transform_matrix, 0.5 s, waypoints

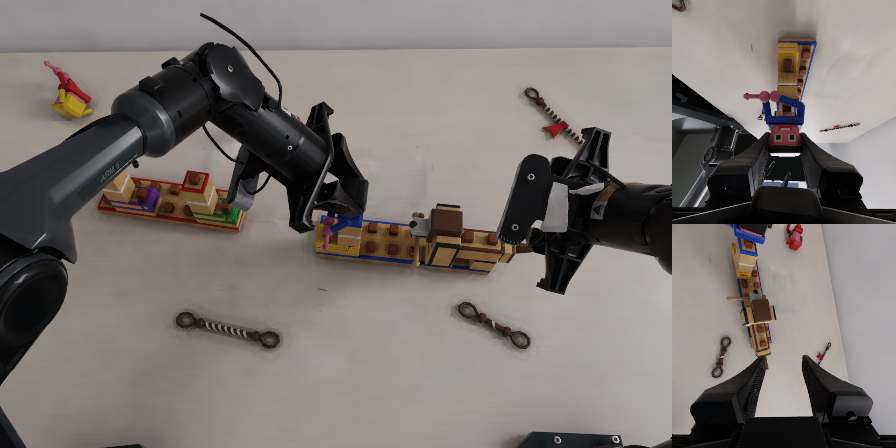R 279 -221 202, 55 16 -82, 82 -28 50, 47. L 320 -17 167, -10 -63 -77, 99 -15 0, 37. Camera -4 8 698, 47 -1 -88, -2 -100 0
right matrix: 0.150 0.821 0.550 0.279 0.947 -0.279 0.157 -0.221 0.282 0.498 -0.820 0.202; gripper: 0.047
left matrix: 0.114 0.989 -0.098 0.320 0.766 -0.150 -0.626 -0.017 -0.633 -0.004 -0.774 0.167; gripper: 0.037

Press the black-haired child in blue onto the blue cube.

right gripper: 0.048
left matrix: 0.123 0.988 -0.095 0.322 0.762 -0.155 -0.628 -0.018 -0.635 0.004 -0.772 0.162; gripper: 0.000
